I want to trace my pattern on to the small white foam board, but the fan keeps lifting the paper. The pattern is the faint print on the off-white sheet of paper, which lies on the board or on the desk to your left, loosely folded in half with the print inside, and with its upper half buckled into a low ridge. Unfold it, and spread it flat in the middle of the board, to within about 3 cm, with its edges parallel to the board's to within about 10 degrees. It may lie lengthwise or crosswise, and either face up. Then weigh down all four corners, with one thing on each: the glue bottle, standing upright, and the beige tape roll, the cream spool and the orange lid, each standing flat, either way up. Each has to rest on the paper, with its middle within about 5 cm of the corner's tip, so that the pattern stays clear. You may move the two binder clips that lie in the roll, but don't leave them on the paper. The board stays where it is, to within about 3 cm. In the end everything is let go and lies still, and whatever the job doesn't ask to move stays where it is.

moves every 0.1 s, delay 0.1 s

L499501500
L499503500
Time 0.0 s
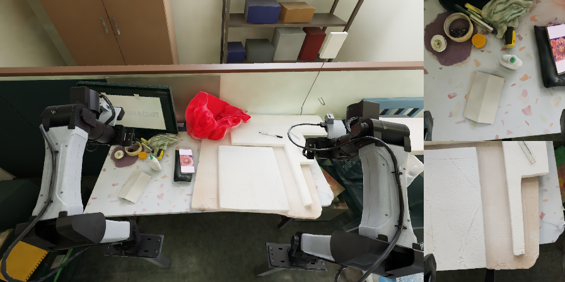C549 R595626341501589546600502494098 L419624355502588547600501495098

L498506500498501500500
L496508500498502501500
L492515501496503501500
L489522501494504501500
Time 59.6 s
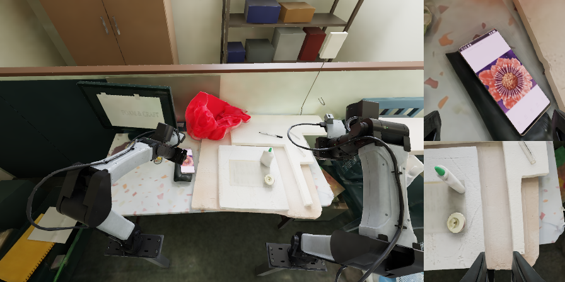C549 R594626341501589546600501494021 L455673378521584549592501461087

L427492509503497498500
L428493509503497498500
L428495509503497498505
L428496512503497499505
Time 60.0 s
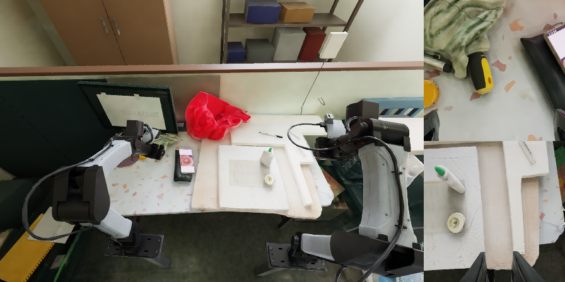C549 R594626341501589546600501494021 L427675381515585551596499472091

L429494514504497499505
L430492515505497499500
L438493514505498499500
L445493513505498500500
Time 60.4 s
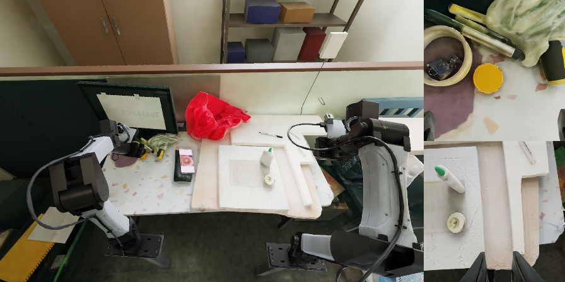C549 R594626341501589546600501494021 L402677385510585551598499483095

L459498514505500500500
L469502516505500500500
L483508518505502500500
L491511520505502500500
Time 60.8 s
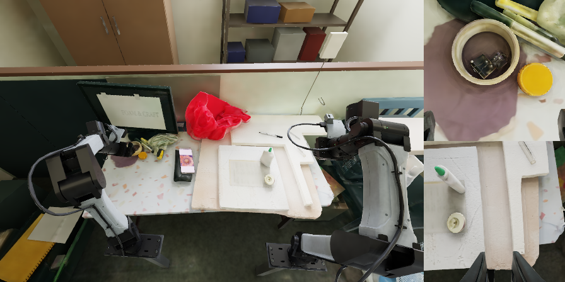C549 R594626341501589546600501494021 L391683388508585552599499486095

L496506517505503499500
L499503514505502499500
L500495511505502499500
L500492508504502499500
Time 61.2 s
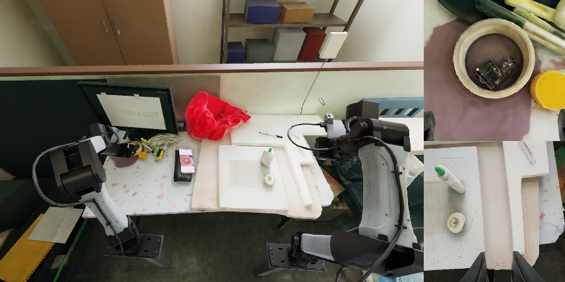C549 R594626341501589546600501494021 L390687392508584553599500486095

L500492505503502499500
L500492506503502499500
L500491506504502499500
L500491506504502499500
L500491506503502499500
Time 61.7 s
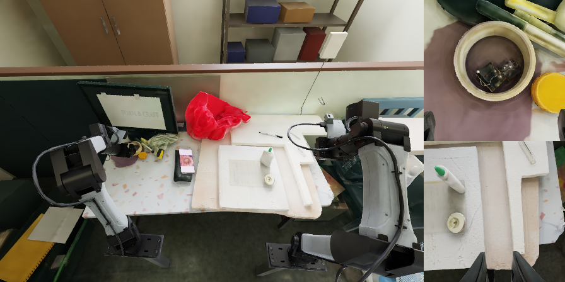C549 R594626341501589546600501494021 L390687392509584553599499485095

L499492505503501500500
L500495503
hold
hold
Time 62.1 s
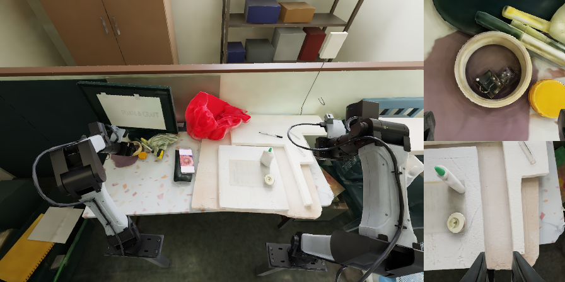C549 R594626341501589546600501494021 L390686393510583555599498484095

hold
L499500500
L500502500
L500505500
L500509500
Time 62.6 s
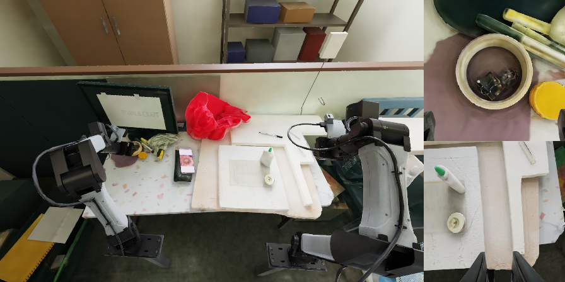C549 R594626341501589546600501494021 L390685394510582556599499484095

L501516501
L501524500
L502531502496499498500
L503534503496499498500
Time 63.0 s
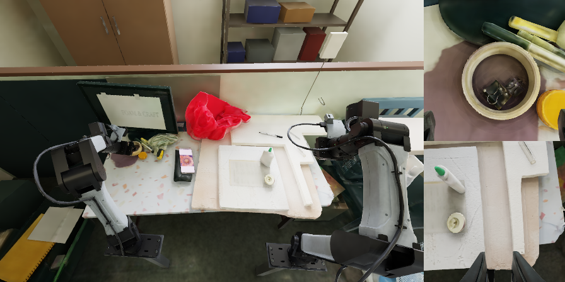C549 R594626341501589546600501494021 L389688397509581558599501484095

L505532507496499498500
L507526511496499498500
L506521515496499498500
L503514521
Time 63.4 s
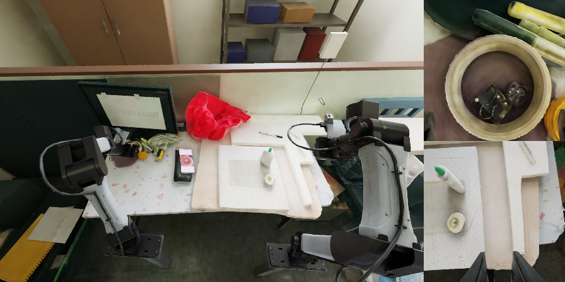C549 R594626341501589546600501494021 L391696400511582556598498482095

L500509518
L500508513499497501500
L499506508499497501500
L498505505499497501500
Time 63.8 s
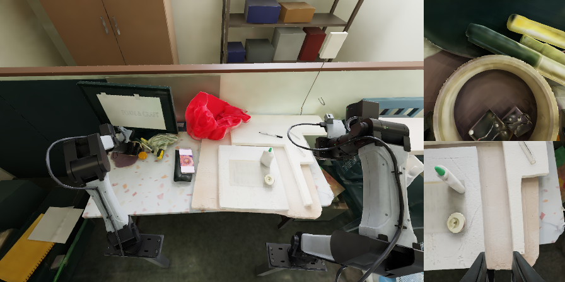C549 R594626341501589546600501494021 L392698404511582556598499482095

L498504503499497501500
L498504502
L498504502
L499504501
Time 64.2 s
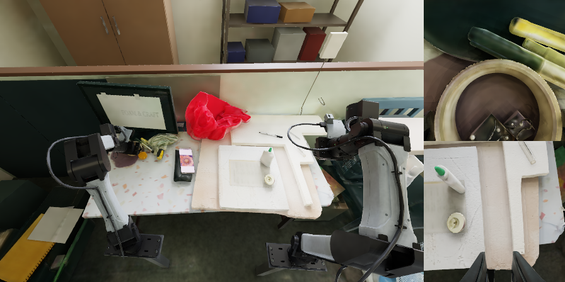C549 R594626341501589546600501494021 L391698405510582556599499483095

L499503501
L499502501
hold
hold
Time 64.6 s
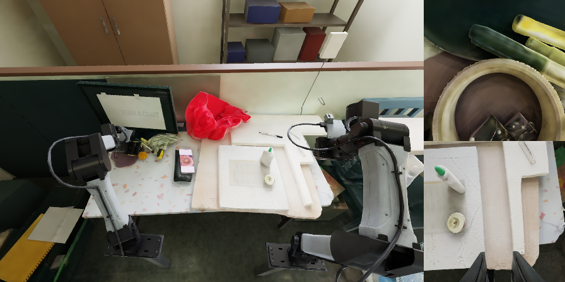C549 R594626341501589546600501494021 L391699405509583555599499485095

hold
hold
L501500500500501500484
L500500500500501500484
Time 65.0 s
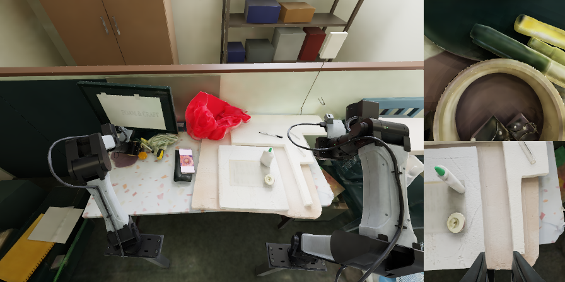C549 R594626341501589546600501494021 L391699405509583555599499485087

L500500500500500499491
L500500500500500499493
L501500499500500499493
L501500499500500499493
L501500499
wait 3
L501498500500500500505
L500497500
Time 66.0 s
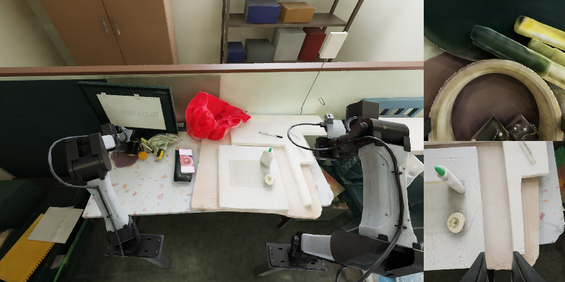C549 R594626341501589546600501494021 L391699405509583555599499485086

L500493500
L500489500
L499481501
L499473503
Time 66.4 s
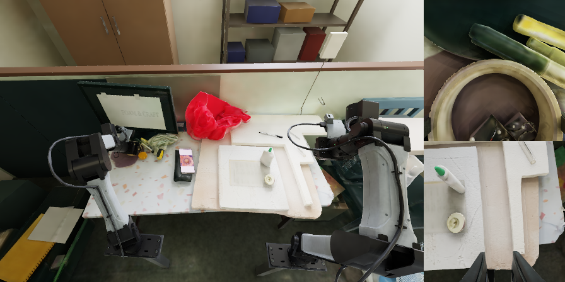C549 R594626341501589546600501494021 L391699404510584553599498485086

L499458504
L498445505504500502500
L506437504506501503500
L514436504508502503500
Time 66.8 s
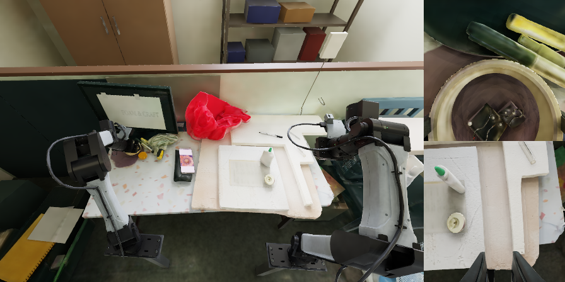C549 R594626341501589546600501494021 L392692403511586550599496485086

L536444499507505503500
L553453494506507502500
L569461487504508502500
L576471479501507502500
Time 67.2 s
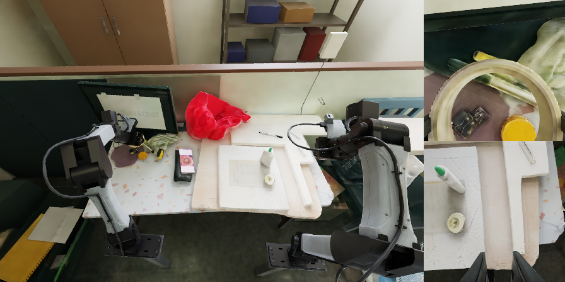C549 R594626341501589546600501494021 L408677403515582555597498476086

L575480477500506502500
L570485477500505502500
L567491477500504502500
L567494477500504502500
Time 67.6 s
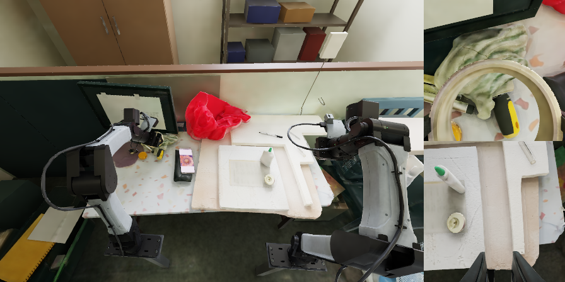C549 R594626341501589546600501494021 L435672397522583552593498464086

L570495478500504502500
L570495479501504502500
L570495480502503502500
L569496480502503502500
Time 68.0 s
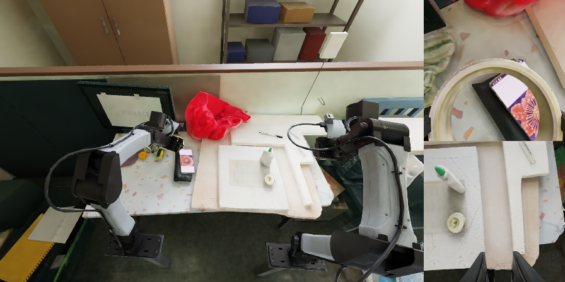C549 R594626341501589546600501494021 L463672389528583548588498453086

L568496481502502502500
L567496484502502502500
L567497489503502501500
L567499491503502502500
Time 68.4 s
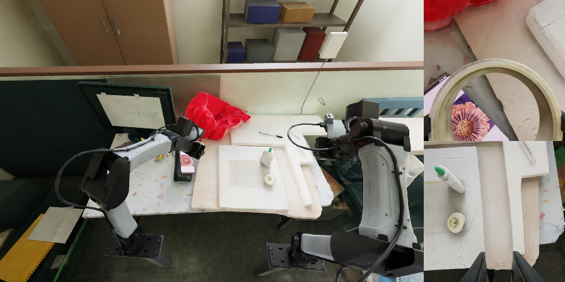C549 R594626341501589546600501494021 L490672380533583544583497444086

L569500491503502502500
L571499491503503502500
L564500491502502501500
L558501493503502501500
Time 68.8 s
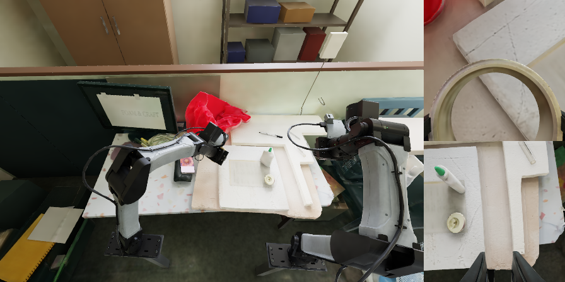C549 R594626341501589546600501494021 L516673374537583541577498436086

L545504496503501501500
L536506497503500502500
L520515500502499502500
L510521502503498502500
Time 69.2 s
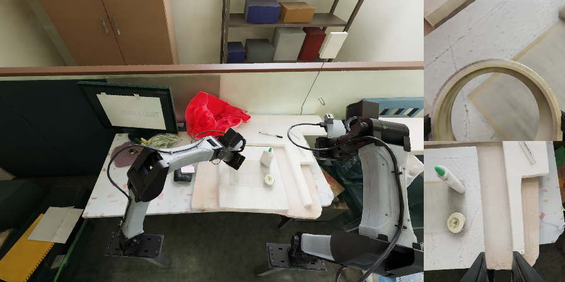C549 R594626341501589546600501494021 L531677370538583540574498433086

L501524505503497502500
L496528502502497503500
L492530499500497505500
L491528498500498505500
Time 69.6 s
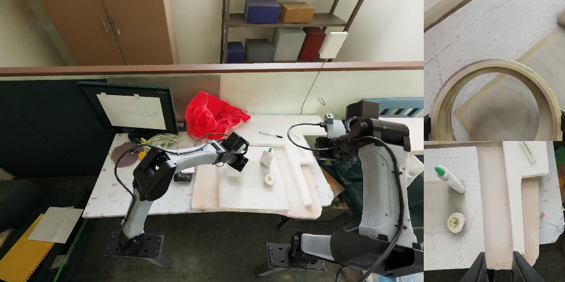C549 R594626341501589546600501494021 L533682372540582542575497434086

L492519498500498504500
L492512498501498504500
L493510499501498504500
L493510499501498504500
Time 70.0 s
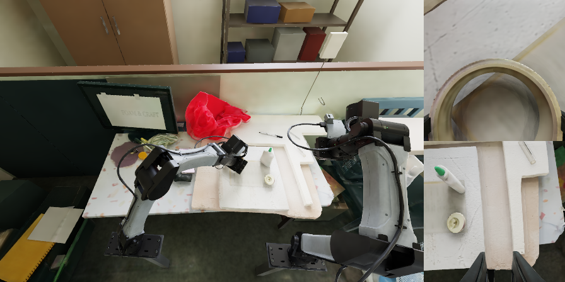C549 R594626341501589546600501494021 L533684372539582541575498434086

L493509499501498504500
L493509499501499504500
L494508499501499503500
L496505499
L498502500
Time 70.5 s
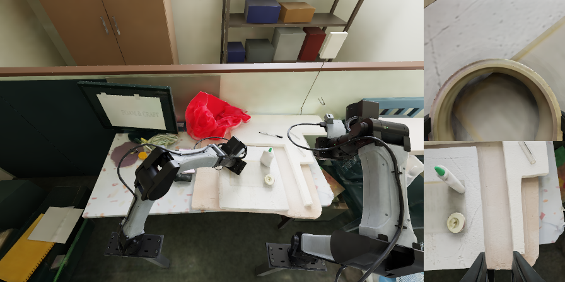C549 R594626341501589546600501494021 L531687371536583542576500435086

hold
L500500500500500500514
L500500500500500500512
L500500500500500500508
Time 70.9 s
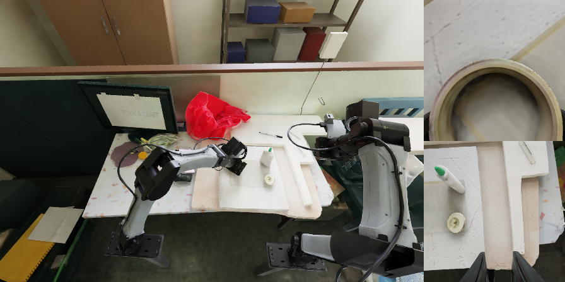C549 R594626341501589546600501494021 L531687371536583543576501435097

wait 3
L500499500
L500498500
L501494500
L501490500
L502482501
L504472503
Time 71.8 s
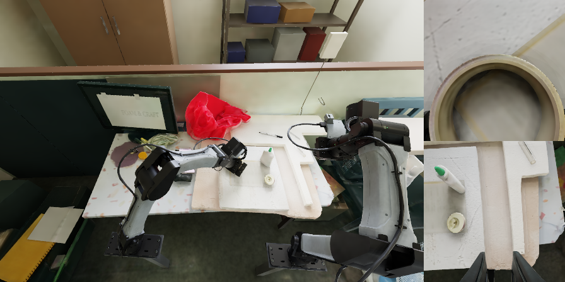C549 R594626341501589546600501494021 L530688370534585541576501435097

L505458505502500497500
L505449505503500496500
L495449506504500495500
L486449508505499494500
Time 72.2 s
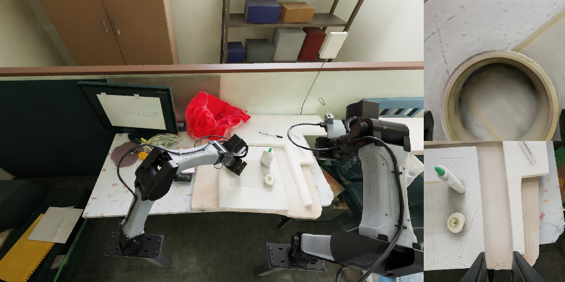C549 R594626341501589546600501494021 L529683370531586540576502435097

L465452510505497494500
L445461511503495495500
L428472514502494496494
L424477513502495497494
